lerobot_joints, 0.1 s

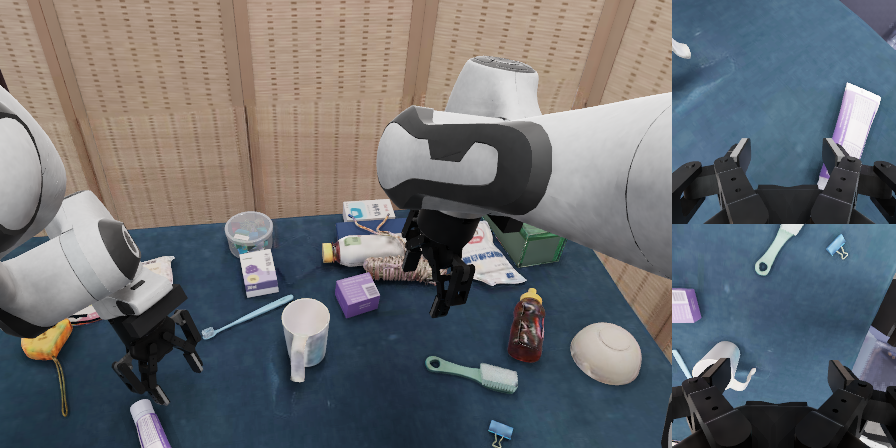R joints 8 -28 -3 -151 9 120 30, 361 -183 273, -7 15 -99, -96 -28 2, 85. L joints -3 7 4 -148 -30 130 105, 349 187 82, -33 -38 -87, -81 58 5, 64. Camera -152 -30 850, 75 -4 -66, -5 -100 1
{"right_j1.pos": 8.2, "right_j2.pos": -27.9, "right_j3.pos": -2.6, "right_j4.pos": -150.8, "right_j5.pos": 8.9, "right_j6.pos": 119.5, "right_j7.pos": 30.5, "right_grip.pos": 100, "left_j1.pos": -3.4, "left_j2.pos": 7.1, "left_j3.pos": 4.1, "left_j4.pos": -147.6, "left_j5.pos": -30.1, "left_j6.pos": 129.6, "left_j7.pos": 104.9, "left_grip.pos": 75}

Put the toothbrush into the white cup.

{"right_j1.pos": 12.9, "right_j2.pos": -15.8, "right_j3.pos": -5.3, "right_j4.pos": -145.0, "right_j5.pos": 15.9, "right_j6.pos": 121.6, "right_j7.pos": 18.4, "right_grip.pos": 53, "left_j1.pos": -3.5, "left_j2.pos": 9.6, "left_j3.pos": 3.9, "left_j4.pos": -145.6, "left_j5.pos": -39.8, "left_j6.pos": 133.3, "left_j7.pos": 97.7, "left_grip.pos": 75}
